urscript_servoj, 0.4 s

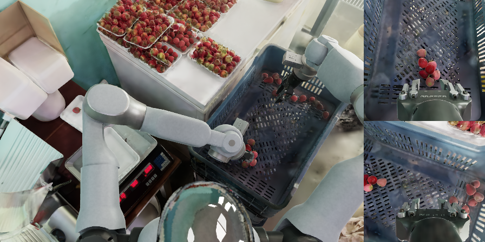R joints -127 -56 55 65 65 -12 -61, 576 -340 246, 4 21 -98, 96 -27 -2, 44. L joints 149 82 -99 -105 -158 13 -49, 345 -194 208, 18 -36 -92, -56 -80 21, 49. Camera -30 22 1277, 44 2 -90, 0 -100 -2
servoj([-2.2251, -0.9767, 0.9681, 1.1369, 1.1395, -0.2038, -1.0599]) # right
rq_move(145) # right
servoj([2.5944, 1.4366, -1.7316, -1.8300, -2.7489, 0.2259, -0.8549]) # left
rq_move(132) # left

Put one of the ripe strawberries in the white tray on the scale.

rq_move(144) # right
servoj([2.6668, 1.4662, -1.7538, -1.7393, -2.7012, 0.2628, -0.8690]) # left
rq_move(129) # left
